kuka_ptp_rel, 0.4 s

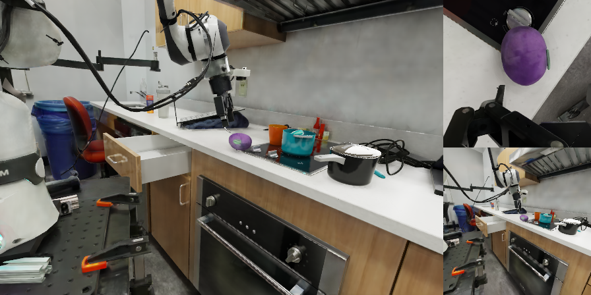R joints -36 30 68 -123 -58 130 -75, 536 247 101, 25 -12 -96, -59 -81 -6, 89. Camera 214 -458 229, 37 89 -27, 93 -37 6

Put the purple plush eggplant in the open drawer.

PTP_REL {A1 1.72, A2 0.24, A3 -1.60, A4 2.26, A5 0.92, A6 -1.35, A7 -2.17}
GRIP(88.5)
